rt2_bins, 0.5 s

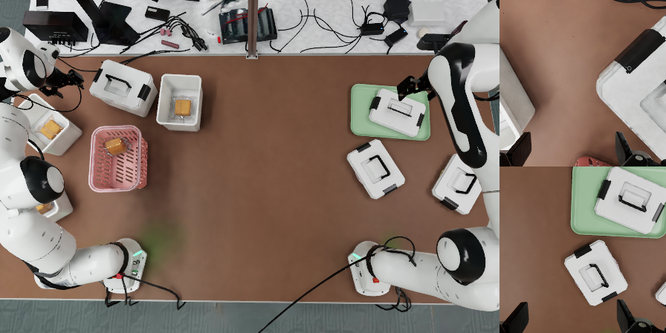R 528 -516 477, -7 -1 -100, 0 -100 1, 89. L 658 722 229, 0 -1 -100, 44 -90 1, 86. Camera 142 -3 1302, 19 0 -98, 1 -100 0

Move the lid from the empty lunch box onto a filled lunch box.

0 128 128 128 128 128 128 0 157 78 142 127 127 197 8
